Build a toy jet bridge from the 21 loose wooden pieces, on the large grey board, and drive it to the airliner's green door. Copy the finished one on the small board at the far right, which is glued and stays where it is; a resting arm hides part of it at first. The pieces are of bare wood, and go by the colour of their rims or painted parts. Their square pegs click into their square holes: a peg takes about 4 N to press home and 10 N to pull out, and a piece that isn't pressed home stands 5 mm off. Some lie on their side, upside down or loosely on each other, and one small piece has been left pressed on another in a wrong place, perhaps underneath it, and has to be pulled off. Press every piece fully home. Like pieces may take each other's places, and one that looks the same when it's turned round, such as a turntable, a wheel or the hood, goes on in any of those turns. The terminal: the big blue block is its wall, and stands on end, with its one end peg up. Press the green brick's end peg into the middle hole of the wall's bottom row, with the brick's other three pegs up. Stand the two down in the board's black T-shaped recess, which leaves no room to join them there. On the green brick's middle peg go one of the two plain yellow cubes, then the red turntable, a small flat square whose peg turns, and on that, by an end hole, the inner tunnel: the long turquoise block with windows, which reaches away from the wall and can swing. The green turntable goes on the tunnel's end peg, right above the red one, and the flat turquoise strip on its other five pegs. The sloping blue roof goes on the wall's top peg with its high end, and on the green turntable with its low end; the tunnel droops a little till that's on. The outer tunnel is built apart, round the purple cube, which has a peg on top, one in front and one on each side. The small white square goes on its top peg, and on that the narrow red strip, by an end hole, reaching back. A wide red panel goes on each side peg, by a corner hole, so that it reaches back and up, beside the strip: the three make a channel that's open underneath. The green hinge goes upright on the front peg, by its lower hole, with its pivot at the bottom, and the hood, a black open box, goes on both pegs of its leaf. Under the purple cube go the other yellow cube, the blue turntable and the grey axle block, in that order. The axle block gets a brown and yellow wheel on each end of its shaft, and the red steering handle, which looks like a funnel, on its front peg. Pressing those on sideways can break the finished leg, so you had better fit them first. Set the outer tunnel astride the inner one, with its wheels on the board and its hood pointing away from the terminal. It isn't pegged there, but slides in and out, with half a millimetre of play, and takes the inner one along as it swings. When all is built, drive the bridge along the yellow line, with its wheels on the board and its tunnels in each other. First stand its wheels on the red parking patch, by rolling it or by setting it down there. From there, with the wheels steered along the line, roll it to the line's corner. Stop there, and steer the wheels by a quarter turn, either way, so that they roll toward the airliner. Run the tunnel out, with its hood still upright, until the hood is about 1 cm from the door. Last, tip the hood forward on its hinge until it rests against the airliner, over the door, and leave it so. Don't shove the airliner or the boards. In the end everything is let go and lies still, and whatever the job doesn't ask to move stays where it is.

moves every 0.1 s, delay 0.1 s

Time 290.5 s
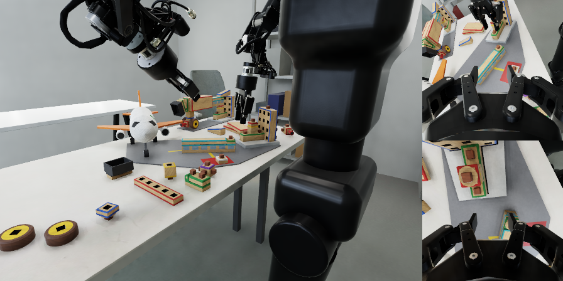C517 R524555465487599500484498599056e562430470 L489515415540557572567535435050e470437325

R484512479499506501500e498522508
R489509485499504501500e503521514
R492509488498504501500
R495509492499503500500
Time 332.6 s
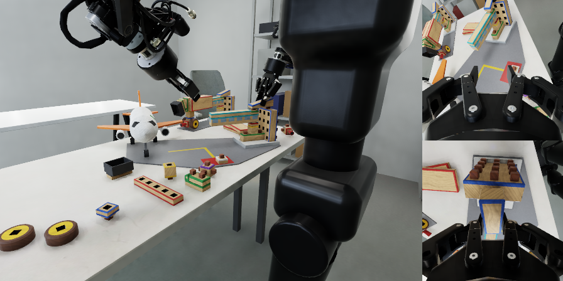C517 R546538482467594494466494594032e603419485 L489515415540557572567535435050e470437325

R502502502
R502501502
R502501502
R502501502
R502501502
hold
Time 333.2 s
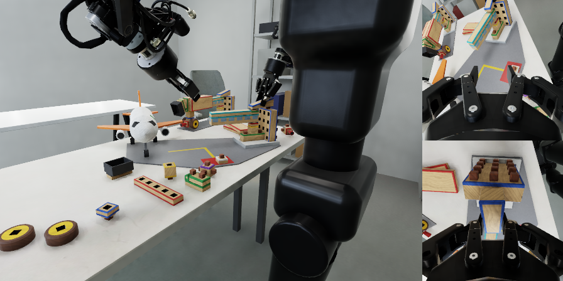C517 R546538482467594493466495594032e603419485 L489515415540557572567535435050e470437325

hold
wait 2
R500500500502502501490
R498500499504504501490
R498500497503504501490
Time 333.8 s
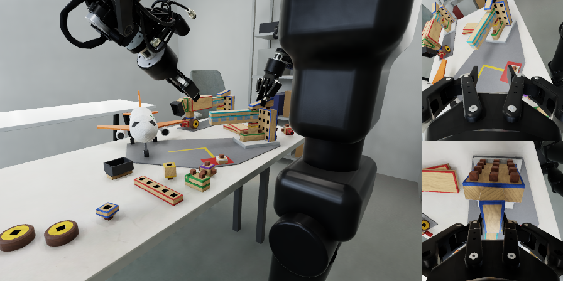C517 R547539483466594498470492595032e603419485 L489515415540557572567535435050e470437325

R497499495502503502490
R497499496
R497499497
R497499498
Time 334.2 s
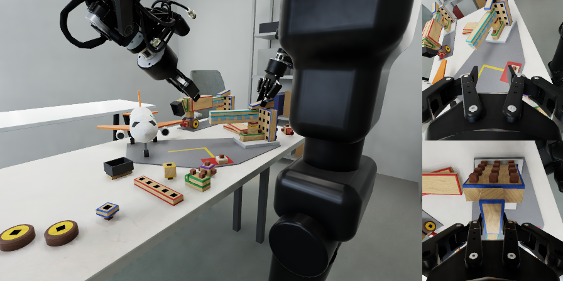C517 R547539483465594500472490596032e603419485 L489515415540557572567535435050e470437325

R497499497
R497499497
R497499497
R496499498
R496499498
R497499497
R497499497
R497499497
R497499497
R497499497
R497498498
R497498498
R498499498497498501490
R499500499494497501490
R500501501494498501490
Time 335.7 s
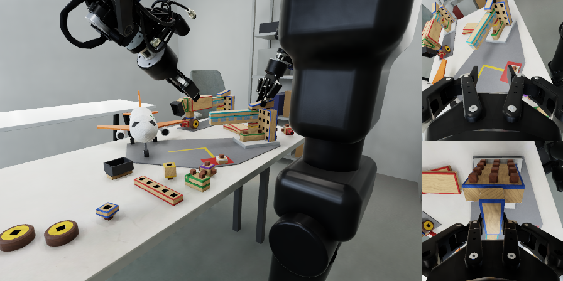C517 R546539482465594496470493595032e604420485 L489515415540557572567535435050e470437325

R500501501494499501490
R501502499495500501490
R502503499497500500490
R503503499498500498490
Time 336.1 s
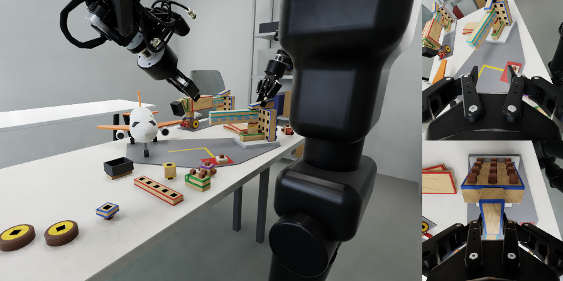C517 R547539482464593490470499595032e605421486 L489515415540557572567535435050e470437325

R503503498500500497490
R503504498501500499490
R503505498502499501490
R503504498499500502490
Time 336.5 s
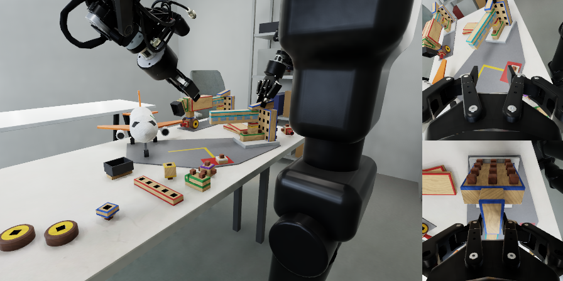C517 R547540482464593491469497595032e604421486 L489515415540557572567535435050e470437325

R503502498496500501490
R503502498496500499490
R503502498497500496490
R503502498499500497490
